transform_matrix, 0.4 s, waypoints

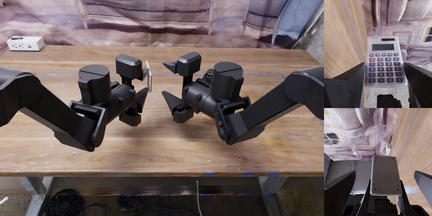R 473 -15 166, 74 67 -4, -5 0 -100, 86. L 473 40 160, 84 -54 -7, 5 -5 100, 52. Camera -35 20 495, 76 -4 -65, -3 -100 3
right matrix: 0.665 -0.048 0.745 0.473 -0.746 0.000 0.666 -0.015 -0.032 -0.999 -0.036 0.166; gripper: 0.086
left matrix: 0.543 0.055 0.838 0.473 0.840 -0.045 -0.541 0.040 0.008 0.997 -0.071 0.160; gripper: 0.052

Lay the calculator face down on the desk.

right matrix: 0.666 -0.054 0.744 0.485 -0.744 0.008 0.668 -0.004 -0.042 -0.999 -0.035 0.166; gripper: 0.081
left matrix: 0.544 0.054 0.837 0.473 0.839 -0.045 -0.542 0.039 0.009 0.998 -0.070 0.160; gripper: 0.045
